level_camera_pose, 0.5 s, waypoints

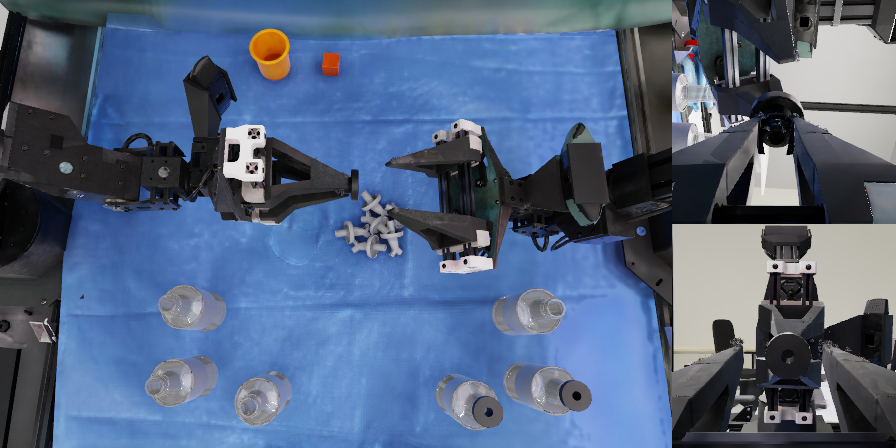R 47 432 142, -85 -52 -1, -1 0 100, 42. L -15 433 145, 100 5 -1, 5 -100 2, 13. Camera 680, -3 97 24, 100 4 0
R512608285415448499499500600042 L496608286600505499505400502013

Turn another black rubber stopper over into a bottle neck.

R511607287416447500500500600043 L497607287600500499500400501000
